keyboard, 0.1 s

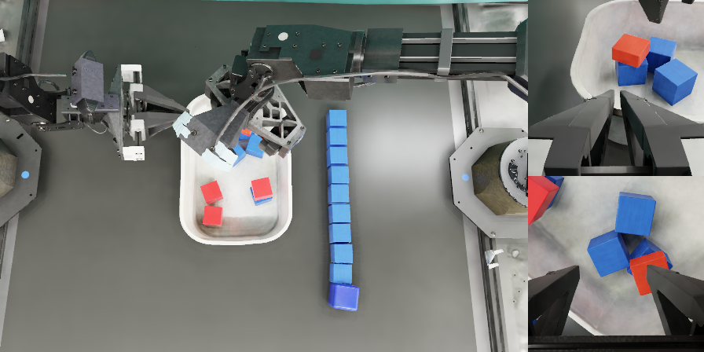R 0 578 192, -8 99 -13, -76 2 64, 45. L -119 601 235, 97 24 9, 10 -1 -100, 0. Camera 677, 4 98 21, 100 -4 0

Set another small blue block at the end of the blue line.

R> a3 f8 s1 e1
